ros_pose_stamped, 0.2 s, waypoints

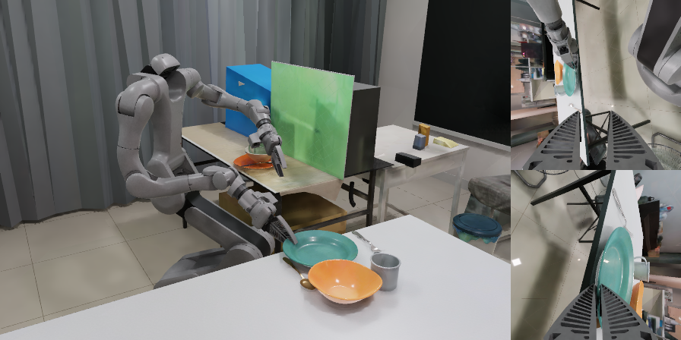R 599 -244 23, 82 -22 -52, 50 -14 85, 6. L 444 143 138, 54 -65 -54, -34 42 -84, 49. Camera 949 -1611 801, -32 88 -34, 94 34 0
right_pose: {position: {x: 0.5986, y: -0.2445, z: 0.0234}, orientation: {x: 0.694, y: 0.528, z: 0.298, w: 0.387}}
right_gripper: {position: 0.0058}
left_pose: {position: {x: 0.4436, y: 0.1433, z: 0.1382}, orientation: {x: -0.294, y: 0.827, z: -0.450, w: 0.165}}
left_gripper: {position: 0.0492}

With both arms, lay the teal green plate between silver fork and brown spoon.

right_pose: {position: {x: 0.5987, y: -0.2446, z: 0.0235}, orientation: {x: 0.695, y: 0.528, z: 0.297, w: 0.387}}
right_gripper: {position: 0.0000}
left_gripper: {position: 0.0505}
